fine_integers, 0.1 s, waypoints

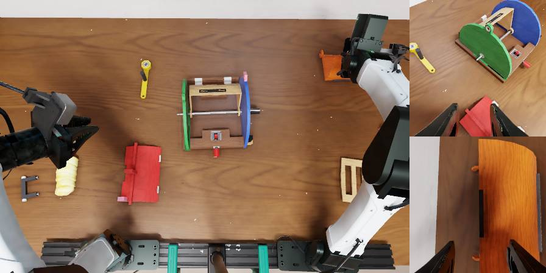R 537 -397 116, 57 -46 -68, -78 -4 -63, 40. L 261 273 260, 53 -62 -58, -70 -70 10, 25. Camera 63 34 786, 32 0 -95, 1 -100 0
53707,-39680,11626,-18166,20797,-11866,4003,26077,27277,26009,23001,-8801,11201,2463

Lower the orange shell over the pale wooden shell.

53730,-40031,11557,-18146,20881,-11986,4040,24924,25946,24556,22460,-8464,11277,2474
